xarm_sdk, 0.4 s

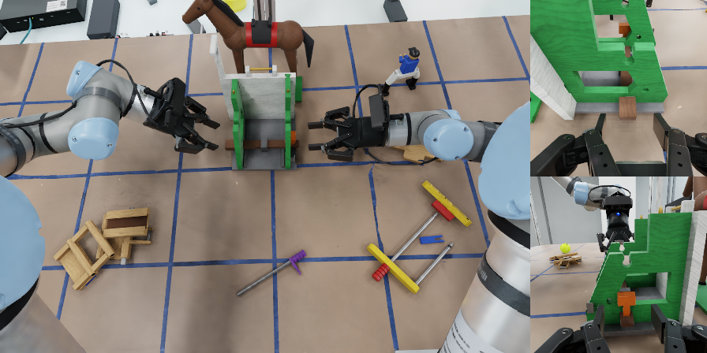R 598 -103 67, 5 99 -15, 100 -6 -2, 55. L 608 135 70, -2 -71 -70, -100 3 1, 56. Camera 175 -20 791, 40 4 -91, -2 -100 -5
right.set_servo_cartesian([597.5, -103.1, 66.9, -173.5, -81.1, 80.2])
right.set_gripper_position(538)
left.set_servo_cartesian([608.0, 134.6, 70.3, 179.5, -45.2, -91.3])
left.set_gripper_position(540)

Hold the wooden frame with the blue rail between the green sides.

right.set_servo_cartesian([598.0, -110.4, 69.2, -175.1, -81.0, 81.8])
right.set_gripper_position(542)
left.set_servo_cartesian([608.0, 134.6, 70.3, 179.5, -45.2, -91.2])
left.set_gripper_position(542)
